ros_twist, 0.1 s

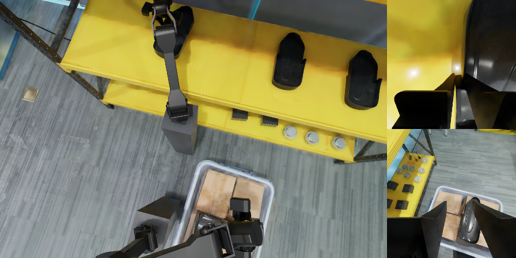R 344 -106 227, 62 13 -78, 20 -98 -1, 40. L -196 685 75, 0 -2 -100, 99 -11 0, 12. Camera 127 -5 1003, -6 22 -97, 97 24 0

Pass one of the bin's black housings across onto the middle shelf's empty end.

right_twist: {linear: {x: 0.000, y: 0.000, z: 0.000}, angular: {x: 0.00, y: 0.00, z: 0.00}}
right_gripper: {position: 0.040}
left_twist: {linear: {x: -0.198, y: -0.102, z: -0.018}, angular: {x: 0.01, y: 0.00, z: 0.22}}
left_gripper: {position: 0.000}
